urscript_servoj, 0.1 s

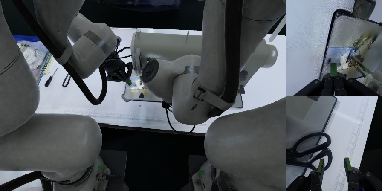R joints -11 3 43 -167 -55 137 151, 237 -181 31, 6 -58 -81, -92 -35 18, 45. L joints 3 13 -12 -151 -62 152 38, 376 113 22, -4 -46 -89, 24 -87 43, 0. Camera -105 0 723, 51 6 -86, 6 -100 -3
servoj([-0.1879, 0.0576, 0.7430, -2.9139, -0.9637, 2.3927, 2.6433]) # right
rq_move(129) # right
servoj([0.0557, 0.2295, -0.2074, -2.6378, -1.0789, 2.6477, 0.6673]) # left
rq_move(255) # left

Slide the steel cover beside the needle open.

servoj([-0.1911, 0.0882, 0.7325, -2.9048, -1.0011, 2.3859, 2.6701]) # right
servoj([0.0547, 0.2608, -0.2221, -2.6254, -1.1274, 2.6879, 0.7243]) # left
